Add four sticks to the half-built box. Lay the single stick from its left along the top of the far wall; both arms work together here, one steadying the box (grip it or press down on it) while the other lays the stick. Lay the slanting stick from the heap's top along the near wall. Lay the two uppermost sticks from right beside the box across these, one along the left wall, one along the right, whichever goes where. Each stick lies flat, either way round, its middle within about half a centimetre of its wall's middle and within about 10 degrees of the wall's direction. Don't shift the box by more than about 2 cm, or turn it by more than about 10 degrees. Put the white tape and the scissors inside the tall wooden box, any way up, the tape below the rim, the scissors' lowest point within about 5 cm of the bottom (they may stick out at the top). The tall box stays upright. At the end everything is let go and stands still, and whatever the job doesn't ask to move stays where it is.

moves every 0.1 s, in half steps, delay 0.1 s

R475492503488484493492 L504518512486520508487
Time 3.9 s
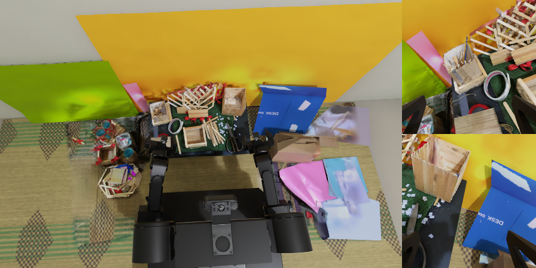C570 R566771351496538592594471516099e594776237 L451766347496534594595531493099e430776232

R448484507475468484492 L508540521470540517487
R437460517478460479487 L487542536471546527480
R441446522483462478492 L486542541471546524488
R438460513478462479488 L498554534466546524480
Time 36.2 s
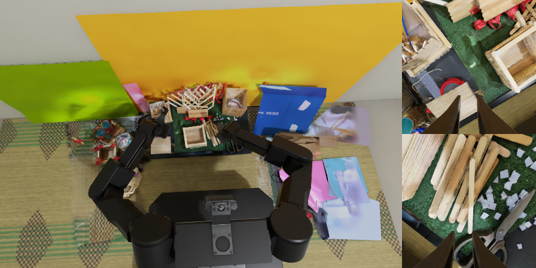C570 R527797353485598516572500569020e601731309 L454775357525590535589492456019e396736277

R512522503 L494488498
R507516500 L501490498503500499500
R506514499 L495488497501494498500
R503514499 L489488495498490499500e488484497
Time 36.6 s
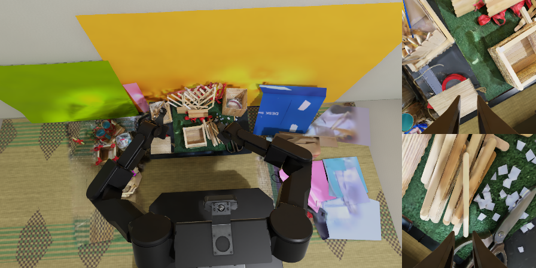C570 R529800354485598515573500569020e601732309 L453775356524591535591492459019e395734276

R502516501 L487486494498488499500e486482496
R501516498 L486488496502492501500
R498510499 L497484501
R497506498 L502488501
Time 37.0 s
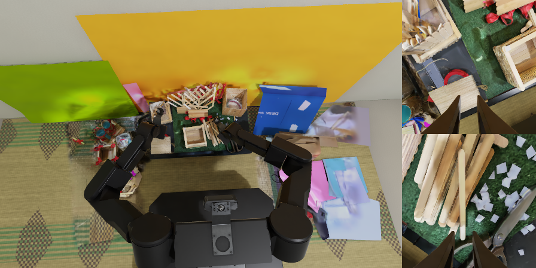C570 R530802354486598515573500568020e601733308 L451775355522591535593491466019e394733276

R495504497 L499490502
R497502498 L499490502
R495502497 L499490502
R497502498 L499492502
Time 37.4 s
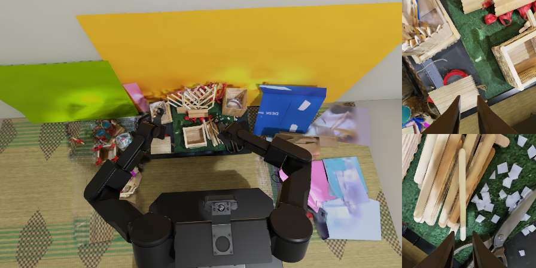C570 R529802354486598515573500568020e601733308 L451774355522591535593491465019e394733276

L499494502
L499496502
hold
hold
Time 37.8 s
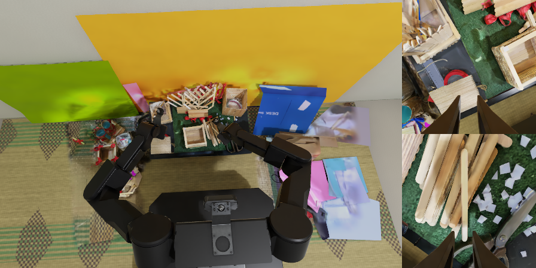C570 R529802354486598515573500568020e601733309 L451774355522591535593491465019e394733276

hold
R499506502
R499512502
R499516502
R499518502
R501510503
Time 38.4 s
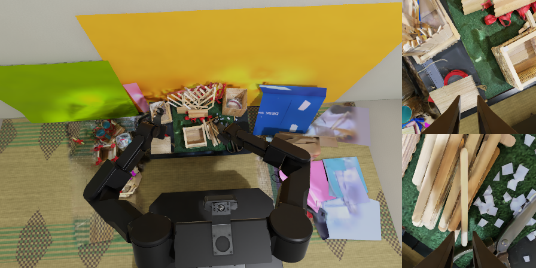C570 R529804354485598515573500568020e600734309 L451774355522591535593491465019e394733276

R502504501
hold
hold
hold
R500500500498502499486
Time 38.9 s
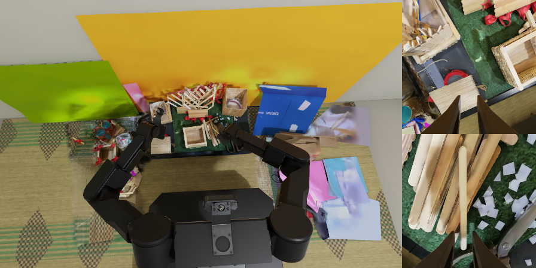C570 R529805354486598515573500568020e600734309 L451774355522591535593491465019e394733276

R500500500498502499486
R497498501500500500495
hold
hold
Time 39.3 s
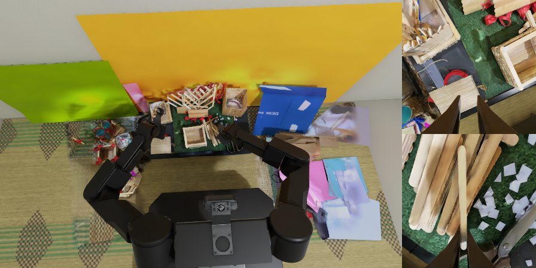C570 R529805354486598515573500568007e599734309 L451774355522591535593491465019e394733276

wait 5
R498484499
R499470497
R497442493
R498420492
R490408496505490503500
